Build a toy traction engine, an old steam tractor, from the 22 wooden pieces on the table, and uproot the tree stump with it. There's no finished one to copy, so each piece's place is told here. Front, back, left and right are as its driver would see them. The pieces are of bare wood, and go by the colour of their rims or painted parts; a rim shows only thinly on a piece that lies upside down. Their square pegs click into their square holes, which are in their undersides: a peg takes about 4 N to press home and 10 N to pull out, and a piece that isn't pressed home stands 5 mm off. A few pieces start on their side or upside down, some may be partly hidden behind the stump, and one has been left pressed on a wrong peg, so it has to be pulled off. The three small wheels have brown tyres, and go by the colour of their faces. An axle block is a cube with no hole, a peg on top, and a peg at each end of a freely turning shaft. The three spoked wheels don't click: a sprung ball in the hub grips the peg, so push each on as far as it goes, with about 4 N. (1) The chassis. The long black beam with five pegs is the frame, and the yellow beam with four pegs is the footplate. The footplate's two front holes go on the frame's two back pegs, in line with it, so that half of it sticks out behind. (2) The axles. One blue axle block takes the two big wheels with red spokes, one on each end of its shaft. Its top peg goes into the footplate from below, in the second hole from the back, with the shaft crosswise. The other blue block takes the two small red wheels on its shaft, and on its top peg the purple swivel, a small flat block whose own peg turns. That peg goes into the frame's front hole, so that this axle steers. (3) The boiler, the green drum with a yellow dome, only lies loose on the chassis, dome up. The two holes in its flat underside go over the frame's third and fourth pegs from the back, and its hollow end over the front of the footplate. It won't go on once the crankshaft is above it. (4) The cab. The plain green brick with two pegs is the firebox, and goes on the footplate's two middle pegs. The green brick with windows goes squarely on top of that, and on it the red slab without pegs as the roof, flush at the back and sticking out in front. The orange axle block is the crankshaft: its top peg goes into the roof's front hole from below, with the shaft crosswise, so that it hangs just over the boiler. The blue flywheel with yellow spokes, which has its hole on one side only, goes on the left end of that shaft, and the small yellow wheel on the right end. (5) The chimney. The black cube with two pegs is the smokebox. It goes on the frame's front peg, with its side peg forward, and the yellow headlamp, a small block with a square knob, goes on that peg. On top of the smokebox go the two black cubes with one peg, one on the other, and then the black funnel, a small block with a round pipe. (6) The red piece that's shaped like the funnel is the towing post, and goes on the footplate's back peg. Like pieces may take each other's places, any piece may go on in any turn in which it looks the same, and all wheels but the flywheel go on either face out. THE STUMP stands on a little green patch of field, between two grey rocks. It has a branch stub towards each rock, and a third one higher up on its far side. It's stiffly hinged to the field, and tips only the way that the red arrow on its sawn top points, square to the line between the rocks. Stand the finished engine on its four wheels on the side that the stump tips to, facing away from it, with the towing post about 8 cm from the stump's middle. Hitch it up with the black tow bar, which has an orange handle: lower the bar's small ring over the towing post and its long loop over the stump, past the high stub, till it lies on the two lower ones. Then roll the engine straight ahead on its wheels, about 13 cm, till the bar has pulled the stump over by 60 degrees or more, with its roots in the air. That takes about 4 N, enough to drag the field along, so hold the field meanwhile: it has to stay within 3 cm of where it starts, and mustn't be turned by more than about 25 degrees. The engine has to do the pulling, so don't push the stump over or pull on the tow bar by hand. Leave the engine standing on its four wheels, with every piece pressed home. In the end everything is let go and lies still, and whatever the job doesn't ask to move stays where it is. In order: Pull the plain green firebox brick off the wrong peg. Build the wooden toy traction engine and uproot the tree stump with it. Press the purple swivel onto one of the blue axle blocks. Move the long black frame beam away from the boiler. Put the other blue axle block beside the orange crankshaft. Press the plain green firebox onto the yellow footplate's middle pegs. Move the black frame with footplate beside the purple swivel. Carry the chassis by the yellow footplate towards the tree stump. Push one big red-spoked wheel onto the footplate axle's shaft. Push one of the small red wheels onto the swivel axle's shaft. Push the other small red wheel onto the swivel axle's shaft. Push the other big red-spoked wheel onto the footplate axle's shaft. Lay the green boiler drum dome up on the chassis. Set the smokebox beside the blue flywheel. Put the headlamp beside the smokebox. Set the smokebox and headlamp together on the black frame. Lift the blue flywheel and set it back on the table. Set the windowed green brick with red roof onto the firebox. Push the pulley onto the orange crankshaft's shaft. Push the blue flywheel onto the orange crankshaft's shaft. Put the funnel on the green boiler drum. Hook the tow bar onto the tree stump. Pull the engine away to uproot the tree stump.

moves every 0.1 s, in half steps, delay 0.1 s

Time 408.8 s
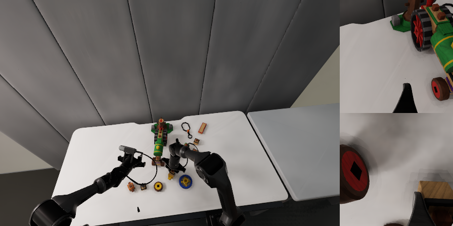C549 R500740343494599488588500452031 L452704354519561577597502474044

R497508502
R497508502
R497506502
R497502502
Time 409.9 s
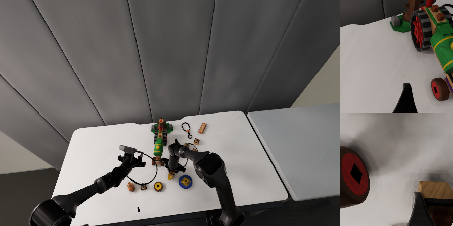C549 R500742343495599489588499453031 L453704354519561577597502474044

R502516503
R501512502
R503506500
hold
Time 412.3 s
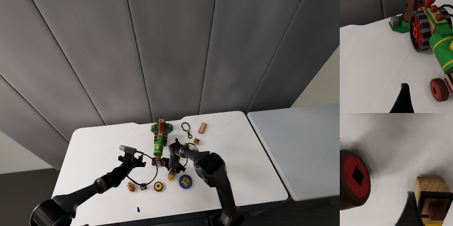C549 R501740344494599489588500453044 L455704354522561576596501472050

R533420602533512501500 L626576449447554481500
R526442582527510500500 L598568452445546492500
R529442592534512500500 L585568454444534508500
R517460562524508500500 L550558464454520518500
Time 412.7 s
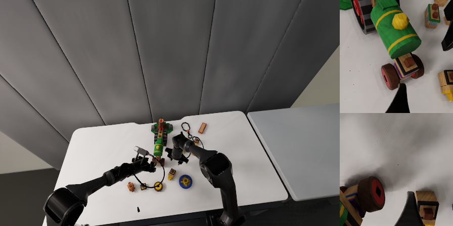C549 R505731356494600501585506448044 L473714347545573551585483450053

R522448585538514502500 L563576455444520532500
R529434610546516502500 L574584449453508548500
R537420631554520503500 L582588446463498558500
R534424620544516503500 L571580452482488554500
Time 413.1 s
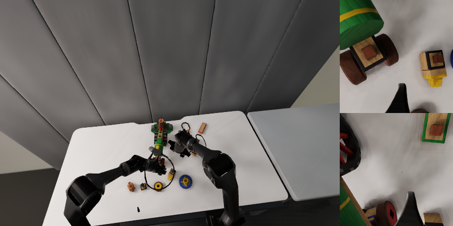C549 R509724369494598520581516443044 L487724341536590525582483445053

R530434601534510503500 L558568464495482545500
R517456562520504500500 L529544479500486527500
R506474533512500499500 L504524492500490514500
R500488514 L490510500500496507500
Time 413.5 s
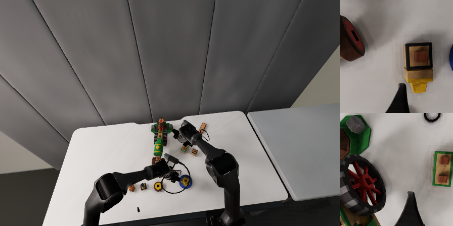C549 R514716383495593536576527441044 L498734335515596523587499451053

R498492511 L488506501499496506500
R497492510 L488506501499498506500
R497492510 L488506501
R497494510 L491506501
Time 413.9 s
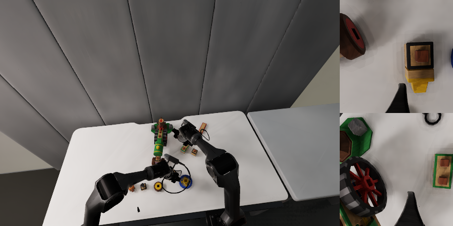C549 R514715384495593537577527442044 L497734335513596523587500451053

R497496507 L494504502
L496502501
hold
hold
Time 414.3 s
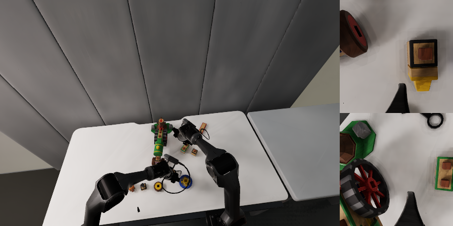C549 R514715385495592538577528442044 L496735335512597523587501451053

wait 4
L502516506
L505532514
L507546517
L511552519
L513544518504500495500
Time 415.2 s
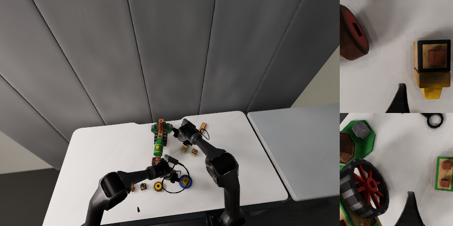C549 R514715385495592538577528442044 L496740336509597522588502452053

L513534515504500495500
L513516511504500495500
L512504506
L512498506
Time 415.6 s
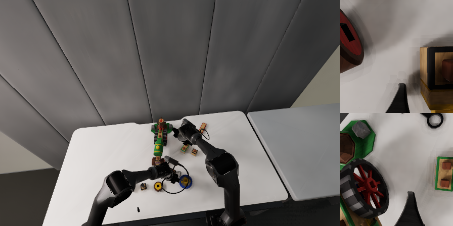C549 R514715385495592538577528442044 L496746338510597522588502452053

L512496506
L511498505
L510498503
L507498503502500496460
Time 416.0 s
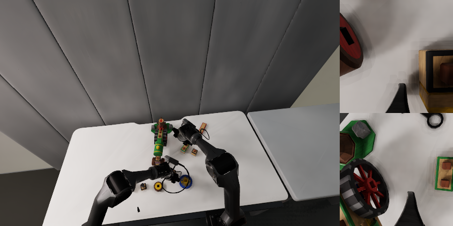C549 R514715385495592538577528442044 L497746338510597523588502452053

L504500502500500497460
L503500500500500500461
L500500500500500500469
L499500498500500500469
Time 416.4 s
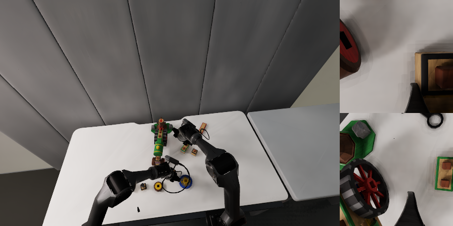C549 R514715385495592538577528442044 L498746339512596524588501452031

L499500498500500500469
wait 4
L500484497
L501466494
L488422504500494500490
L474382511501488502490
L456358524502476499490
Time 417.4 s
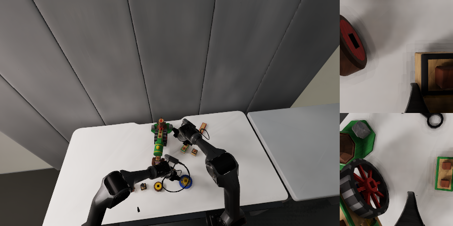C549 R514715385495592538577528442044 L497740339511596525589501454031

L441352537500464497490
L417376552499448498490
L400398559496436501490
L420462547496450501490
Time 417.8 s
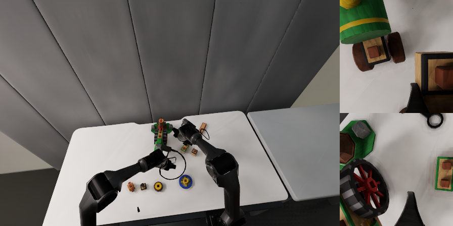C549 R514715385495592538577528442044 L487719347506596528596502473031

L450516530497470500490
L478538518499490498490
L490542510
L493530507
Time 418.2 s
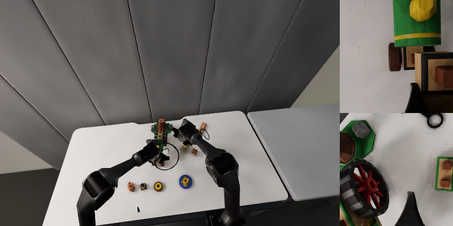C549 R514715385495592538577528442044 L479719352502596528600501490031

L495516503
L496508501
L497504500
L496504498
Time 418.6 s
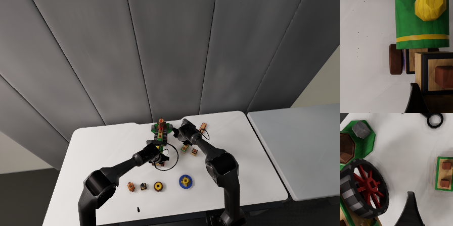C549 R514715385495592538577528442044 L479721353502596528600500491031

L497504500
L497504500
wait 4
L497502500498498501490
L496502501496498501490
L496506501
L497508502
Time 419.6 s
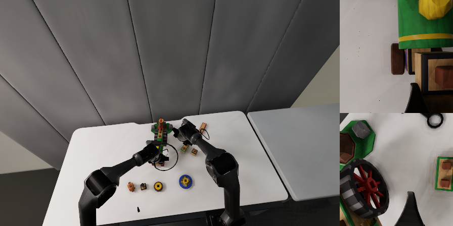C549 R514715385495592538577528442044 L478722353501596527600501491031

L500506503
L501504502
L502504503
L502502503
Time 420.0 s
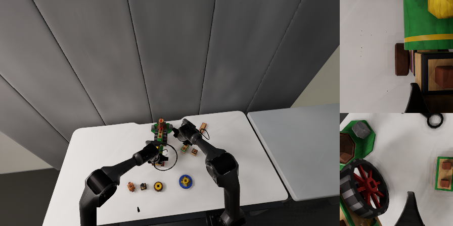C549 R514715385495592538577528442044 L477724354500597526600502491031

L504500502
L505498504
L507498503
L507498503
L507496503
L507496503
L506496501
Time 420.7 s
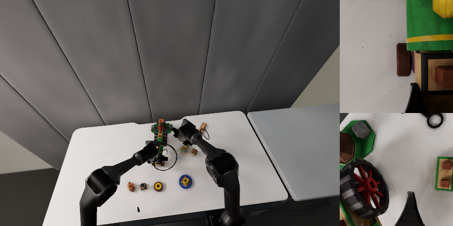C549 R514715385495592538577528442044 L476724354500597525600502491031

L506498501
L503498500
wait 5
L500500500
L500502500
hold
hold
L500504500
L500506500
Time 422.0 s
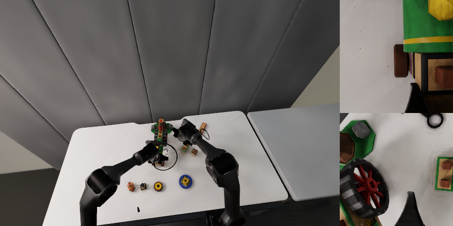C549 R514715385495592538577528442044 L477724354501597526600501491031

L500506500
L500508500
L499506498
L499504498
L499506498
L499504498
L499504498
L499504498
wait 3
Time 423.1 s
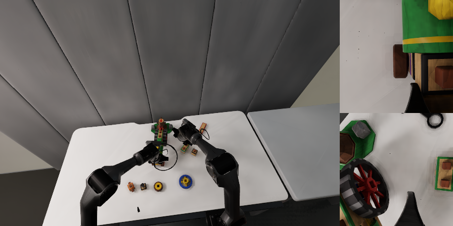C549 R514715385495592538577528442044 L477725354501597526600501491031

hold
L499506498
L500510497
L500514497
L500516497
L500514497
L499512496
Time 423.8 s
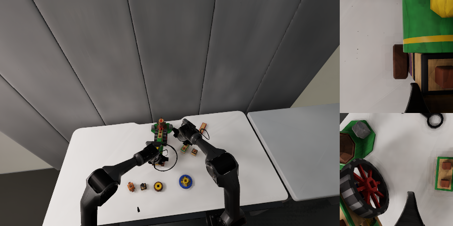C549 R514715385495592538577528442044 L477726354502596526600501491031

L499512496
L499512496
L498512494
L498512494
L499510496
L499510496
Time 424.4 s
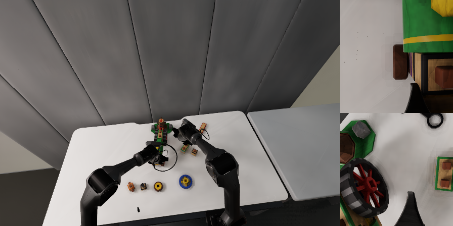C549 R514715385495592538577528442044 L477726354502596527600500491031

L499508496
L499506496
L499504496
hold
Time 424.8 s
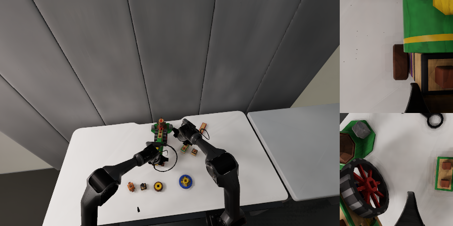C549 R514715385495592538577528442044 L477727354502596526600501491031

hold
L502498499
L502494499500500500490
L502496499
L502496499
L500496500
L502496499
L502496499
L500496500
L500496500
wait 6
L501496502502500499515
L501498502502500499515
L501498502502500499513
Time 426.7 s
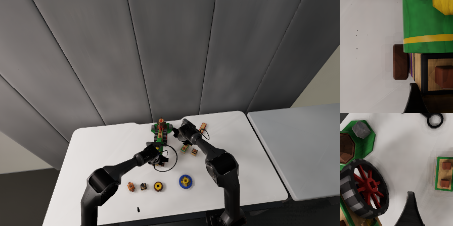C549 R514715385495592538577528442044 L477727354501597526600501491038

L500496503
L500496503
L500496503
L498496501
L500496503
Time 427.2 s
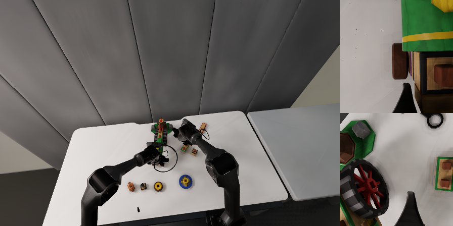C549 R514715385495592538577528442044 L478728354501597526600501491045

L500496503
L501494504
L501494504
L500496503
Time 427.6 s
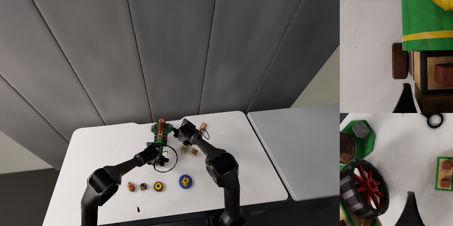C549 R514715385495592538577528442044 L478728354501597526600501491045

L500496503
L500496503
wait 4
L501484494
L502468489
R500500500500500500540 L500458486
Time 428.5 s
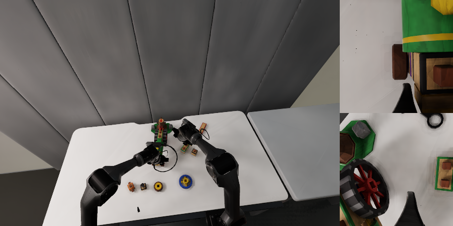C549 R514715385495592538577528442044 L478726354502596527600500491045

R500500500500500500540 L499456481
R500500500500500500540 L498462484
R500500500500500500521 L500466490
R500500500500500500508 L470436506506496505500
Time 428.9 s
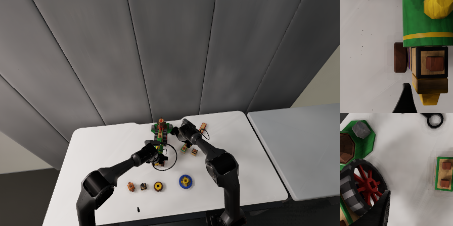C549 R514715385495592538577528442094 L477720353502596528600500492045

L441404520516488508500
R501512467499490498500 L401422541525480511500
R501524436499480498500 L371456557532474517500
R509536403502456496500 L392516548523478515500
